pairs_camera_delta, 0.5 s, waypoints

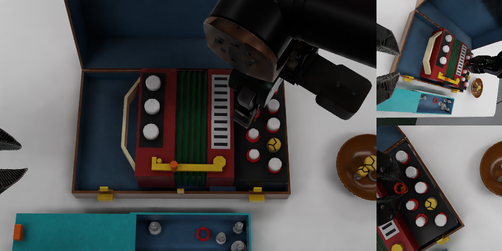R 98 -25 850, 2 35 94, -54 79 -29, 20. L -228 45 741, 71 3 71, 31 89 -35, 30. Camera 861, -1 -36 -93

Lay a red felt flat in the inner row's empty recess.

R: position x=+0 y=+4 z=+7 rotation rx=-0.2 ry=+0.1 rz=-0.1 grip=-3 | L: position x=+0 y=+0 z=+0 rotation rx=+0.0 ry=+0.0 rz=+0.0 grip=+1
